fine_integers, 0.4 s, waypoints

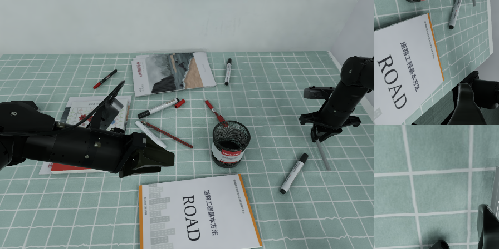R 386 -319 32, -4 3 -100, -6 -100 -2, 10. L 223 94 202, 9 -84 -54, -18 -55 82, 40. Camera 20 55 559, 62 -2 -78, -3 -100 0
38621,-31890,3182,-31133,981,602,980,22266,9363,20231,21451,-1488,2000,3986

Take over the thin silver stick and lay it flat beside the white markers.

38976,-32764,2383,-31334,878,471,0,22266,9362,20230,21472,-1471,2017,4034
